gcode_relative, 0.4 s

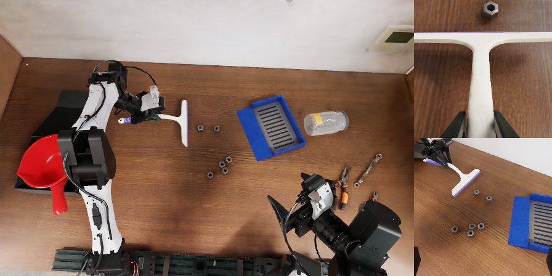R 190 -187 299, 73 51 -45, 57 -82 1, 95. L 472 188 80, 4 -62 -78, -99 -10 3, 21. Camera 59 0 901, 38 1 -92, 5 -100 1

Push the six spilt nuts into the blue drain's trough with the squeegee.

T2 G91 G1 X6.1 Y-9.5 Z-10.4 A2.8 B0.8 C-1.8 S0.0
